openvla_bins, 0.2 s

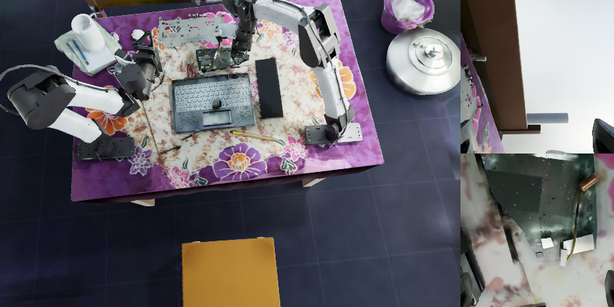R 31 -386 1064, -18 29 94, 12 -94 31, 97. L -258 -360 923, 11 -96 28, 1 -28 -96, 84. Camera 987, 0 -26 -96

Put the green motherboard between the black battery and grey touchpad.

116 125 130 132 122 118 254 128 128 128 128 128 128 218
